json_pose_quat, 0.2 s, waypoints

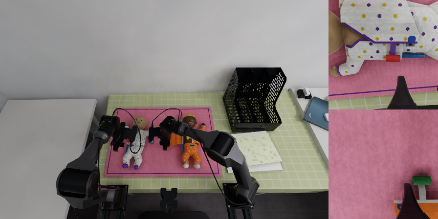R 269 53 42, 3 11 -99, 100 -6 2, 36. L 242 262 120, 2 0 -100, -99 15 -2, 40. Camera -85 37 934, 53 1 -85, -2 -100 -2
{"right": {"position": [0.269, 0.053, 0.042], "rotation": [0.030, -0.725, -0.687, -0.046], "gripper": 0.036}, "left": {"position": [0.242, 0.262, 0.120], "rotation": [0.010, -0.652, 0.758, -0.006], "gripper": 0.040}}

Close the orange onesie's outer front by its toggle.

{"right": {"position": [0.269, 0.057, 0.026], "rotation": [0.030, -0.725, -0.686, -0.048]}}
